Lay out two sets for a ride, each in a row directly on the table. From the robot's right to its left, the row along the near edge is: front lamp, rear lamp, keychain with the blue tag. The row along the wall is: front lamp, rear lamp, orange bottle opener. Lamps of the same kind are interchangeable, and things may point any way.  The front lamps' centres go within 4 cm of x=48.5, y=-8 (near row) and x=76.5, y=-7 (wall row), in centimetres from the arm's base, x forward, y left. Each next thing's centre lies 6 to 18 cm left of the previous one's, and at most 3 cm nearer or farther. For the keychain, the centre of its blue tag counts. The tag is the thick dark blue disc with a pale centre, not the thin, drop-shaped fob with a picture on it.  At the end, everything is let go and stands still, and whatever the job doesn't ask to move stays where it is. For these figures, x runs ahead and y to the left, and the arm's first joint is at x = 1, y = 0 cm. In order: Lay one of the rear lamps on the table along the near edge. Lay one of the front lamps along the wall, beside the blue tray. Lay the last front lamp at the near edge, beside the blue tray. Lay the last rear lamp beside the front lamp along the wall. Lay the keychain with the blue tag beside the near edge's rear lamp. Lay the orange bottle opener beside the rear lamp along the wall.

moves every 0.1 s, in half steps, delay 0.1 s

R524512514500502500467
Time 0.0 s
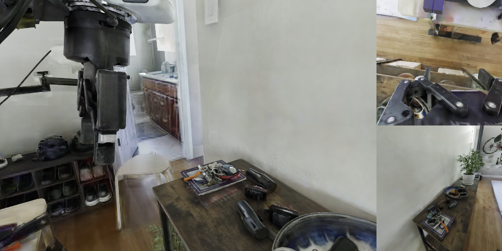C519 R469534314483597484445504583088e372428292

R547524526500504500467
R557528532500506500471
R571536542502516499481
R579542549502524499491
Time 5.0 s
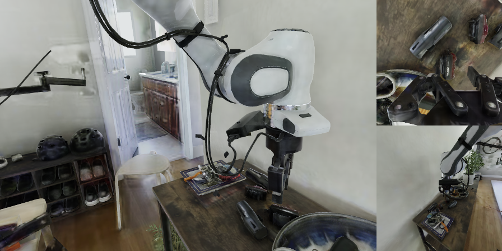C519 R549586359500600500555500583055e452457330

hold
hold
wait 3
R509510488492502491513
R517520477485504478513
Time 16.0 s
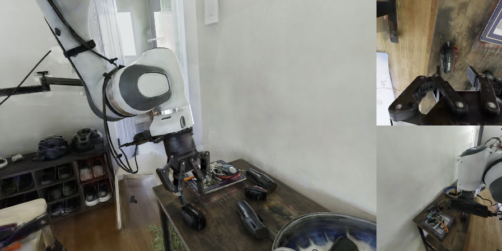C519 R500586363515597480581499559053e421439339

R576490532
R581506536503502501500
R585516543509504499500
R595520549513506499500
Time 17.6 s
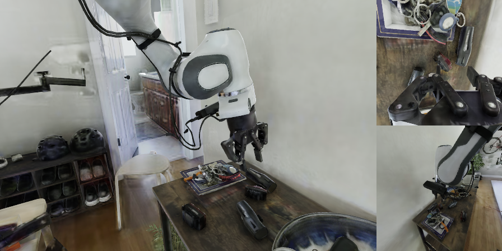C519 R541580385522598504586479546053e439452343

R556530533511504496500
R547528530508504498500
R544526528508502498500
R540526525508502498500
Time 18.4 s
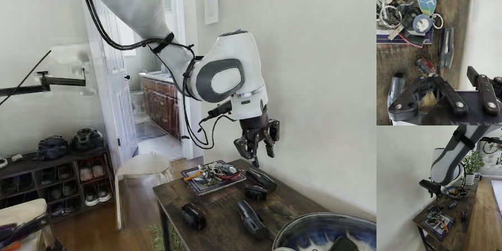C519 R550580390525596509587473542053e443457344

R527528515
R520528511
R516528512
R513526511
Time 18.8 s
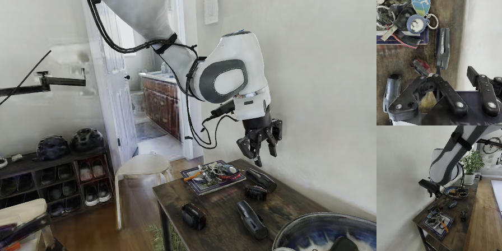C519 R552581391526596510587472541053e445458344

R513526511
R513522506
R511516503
R508508502
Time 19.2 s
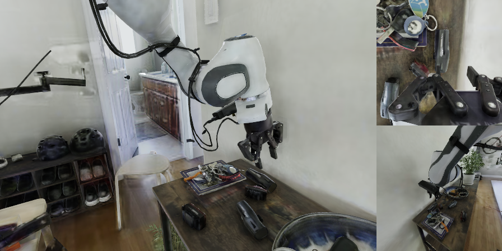C519 R553583392525596512587473541053e446460344

R504502502
R499496503
R497496502
R496496500
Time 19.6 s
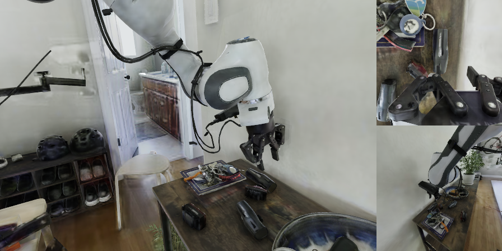C519 R554584393525596512587473541053e447462344

R496496498
R496496498
R496498498
R496498498
R496498498
R496498498
R496498498
R496498498
R496498498
R496498498
R496498498
R496498498
R496498498
R496498498
hold
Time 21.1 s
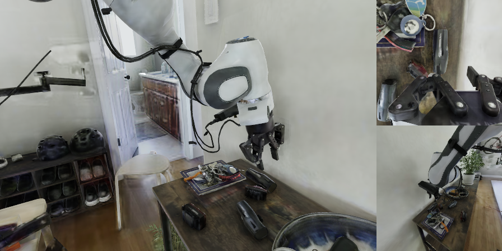C519 R554584393525596512587472541053e447461344

hold
hold
hold
hold
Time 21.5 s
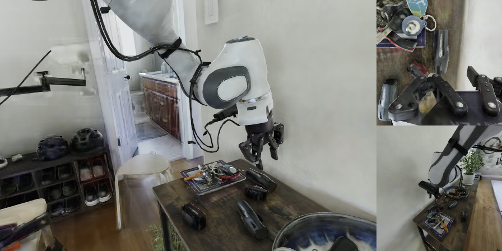C519 R553584392525596512587472541053e446461344

R494508510485500495505
R488516519473500490505
R490530522461500485500
R492546523456502484500
R504560514463502489500
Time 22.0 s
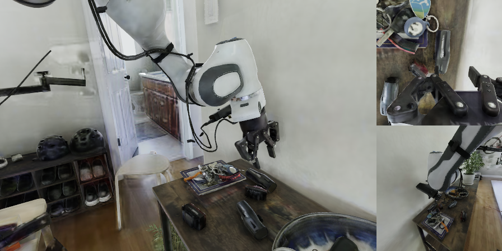C519 R551584394529596503585473545058e443462350

R519562505474504492500
R530558499483504494500
R533544493486504496500
R530536496489504497500
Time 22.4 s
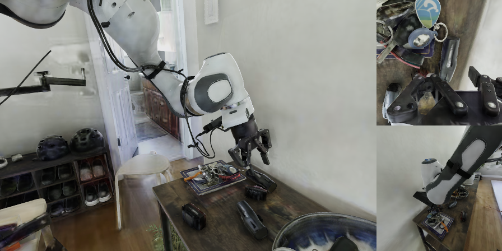C519 R550591396533594492584474548058e439468358

R523530503492504498500
R516530504495502499500
R515528505495502499500
R511524498
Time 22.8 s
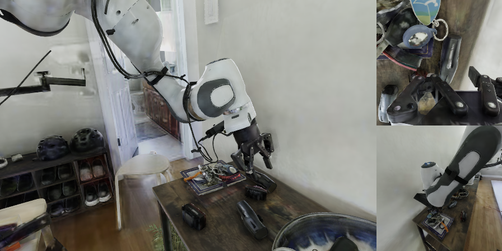C519 R551594395534594491584475548058e440471359

R507522496
R507518496
R507516496
R507516496
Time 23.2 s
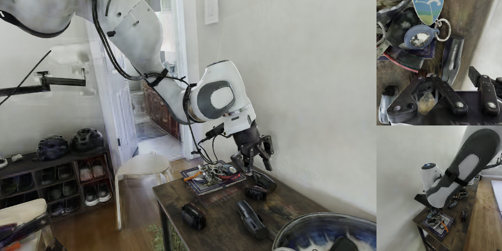C519 R551595394533594490584475548058e440472359

R506516499
R506516499
R506514499
R507514500
R508510502
R507506505
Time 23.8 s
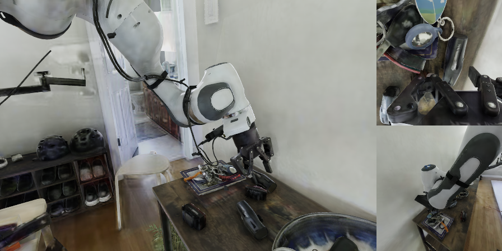C519 R551597393534593488584475548058e441472359

R508502507
R507498505
R506498503
hold
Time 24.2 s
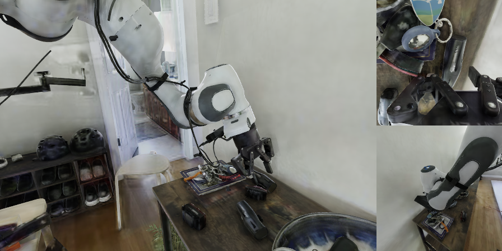C519 R552597394535593488584475548058e441473360

hold
R496502500
R494502501
R494502501
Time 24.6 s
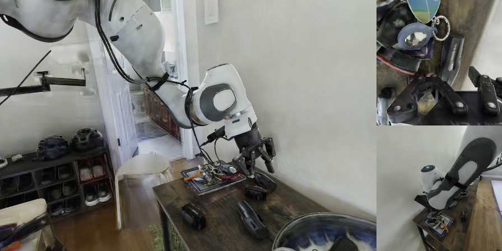C519 R552597394535593488584474548058e441474360

R496502500
hold
hold
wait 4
R497498499499500503460
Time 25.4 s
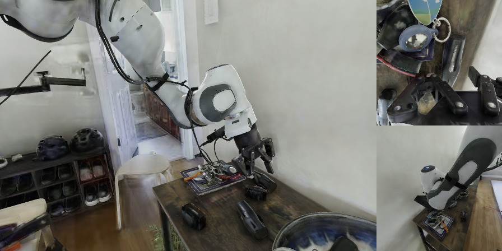C519 R552597394535593489584475548058e441474360

R497498499499500503460
R497498499499500503460
R497496499498500501460
R498496501500500500464
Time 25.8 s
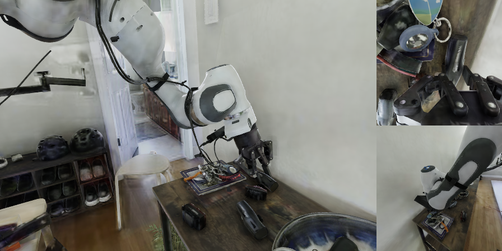C519 R552597394534593488584475547036e441474359

R498496501500500500464
R498496501500500500464
hold
hold
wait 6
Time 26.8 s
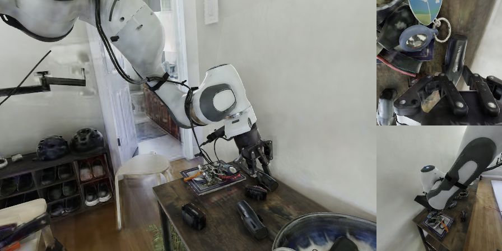C519 R552597394534593488584475547036e441473359

R493474495
R486448492
R496422477498490501490
R502402460498478501490
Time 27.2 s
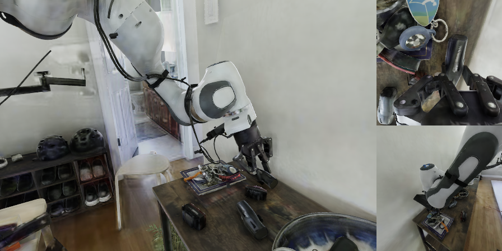C519 R552594395534593489584475548035e441471358

R515418438498466501490
R525442423498458501490
R533470417501452502490
R538492422503448498490
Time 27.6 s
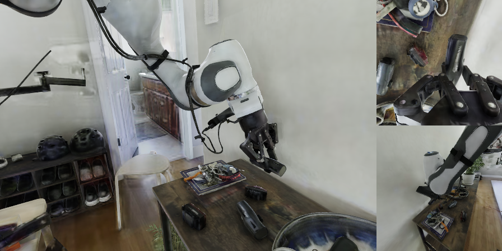C519 R555582388535594493576477561035e441463352

R543502427503446498490
R546504432502446496490
R549508437504446495490
R551512441504446495490
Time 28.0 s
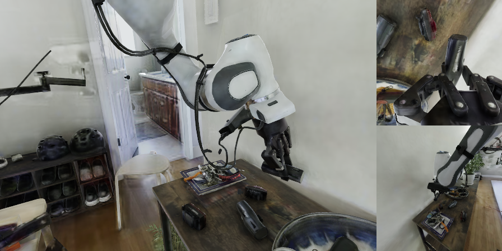C519 R562582377534594502557478579035e448460340

R550532450504454495490
R549548460504462495490
R543548478504474495490
R535560493503484494490
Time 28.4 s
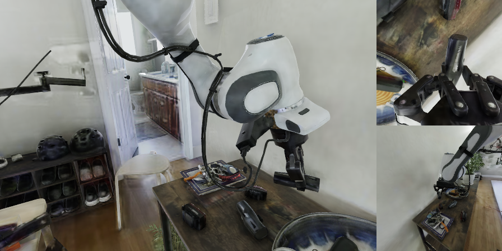C519 R567584368531594510538478590035e455461329

R528562505503492494490
R523562508503498494490
R523552508503500494490
R524546502503500494490
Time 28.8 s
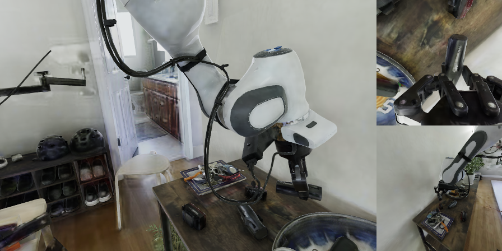C519 R568590368530595512533477592035e458465327

R525540499503502494490
R524538498503502494490
R521532497503502494490
R516528495503502494490
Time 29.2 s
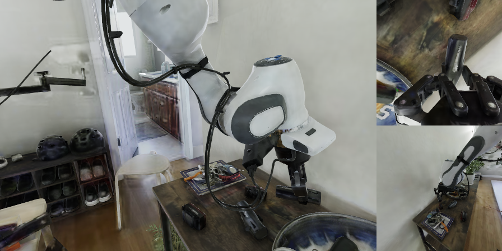C519 R568593369530594513533477592035e460467328

R509526495503502494490
R506522494503502494490
R506522494503502494490
R506520494501502495490
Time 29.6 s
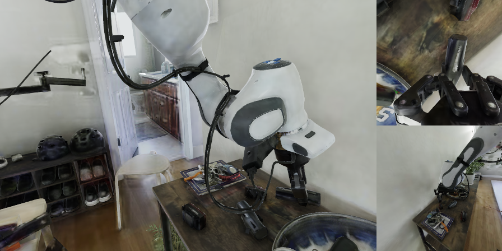C519 R568594369531594513532477592035e460468328

R507520492501502495490
R507518492501502495490
R507518492501502495490
R505518493
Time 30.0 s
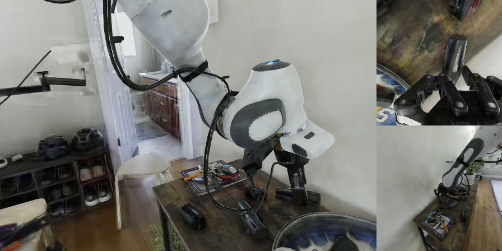C519 R568595369531594513532476592035e460468328

R505514493
R504506495
R504500495
R503496498
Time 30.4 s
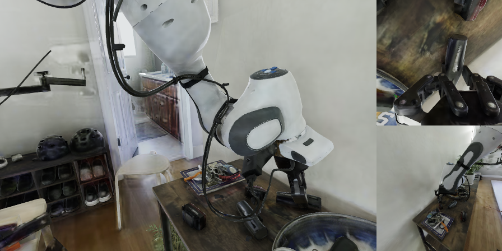C519 R568597368533593514532475591035e461470328

R502496499
hold
hold
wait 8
R498500501500500500524
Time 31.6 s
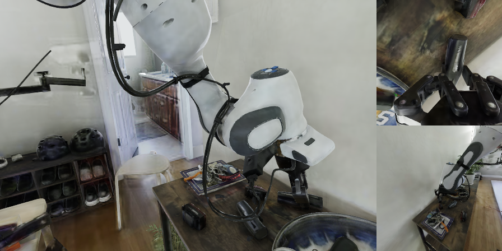C519 R569597368533593514532475591035e461470328

R498498501500500500524
R497498499500500500524
R497500499500500500517
R489478497501502502507
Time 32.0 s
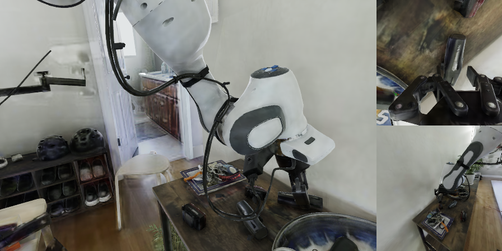C519 R569596368534593514532475591056e461469328

R483454494
R466438489498516508500
R450430485496530514500
R434442485497542518500
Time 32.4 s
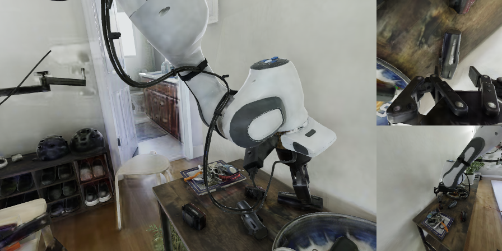C519 R569591368534593512535475590059e459466328

R424458488498548520500
R418478485499552522500
R419492480499552522500
R421500474499552522500
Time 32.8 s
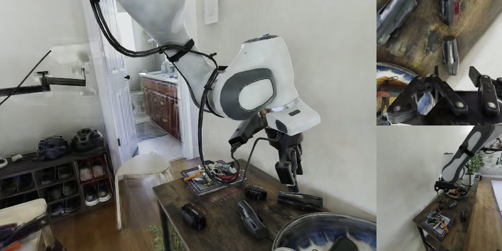C519 R561584367528596504556480580059e451458333

R423502475501552522500
R423502475503552521500
R423502478503552521500
R424502479505552520500
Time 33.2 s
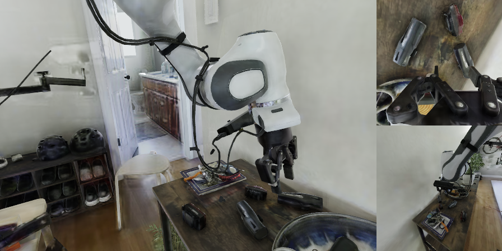C519 R552584364519598498576486564059e447455336

R423502482505552520500
R424502484507550519500
R429502485507546519500
R440500488506536515500
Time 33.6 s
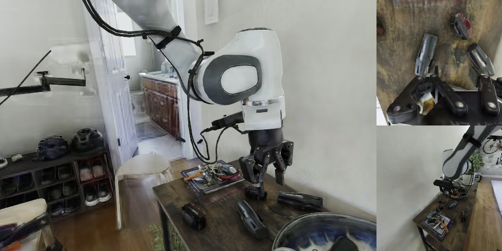C519 R544584361510599496590492542059e444452336

R448500491505530513500
R456500491506524510500
R458500492505520509500
R461500492505518509500
